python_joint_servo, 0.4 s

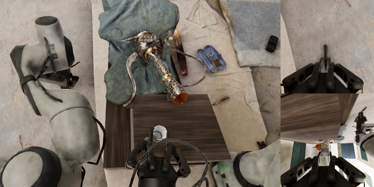R joints 49 -22 59 -132 -44 86 -58, 84 -96 406, 92 -18 -34, 19 98 0, 35. L joints 73 -78 -101 -129 -80 94 -148, 376 245 15, -24 6 -97, 23 97 0, 24. Camera -1 -2 885, 37 -10 -92, -4 -100 9
right.servo_j([0.851, -0.386, 1.035, -2.307, -0.764, 1.499, -1.004])
right.gripper.move(0.035)
left.servo_j([1.280, -1.364, -1.766, -2.248, -1.403, 1.649, -2.576])
left.gripper.move(0.024)

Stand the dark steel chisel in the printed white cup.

right.servo_j([0.847, -0.378, 1.042, -2.311, -0.763, 1.503, -0.992])
left.servo_j([1.282, -1.367, -1.770, -2.246, -1.408, 1.656, -2.576])
left.gripper.move(0.000)
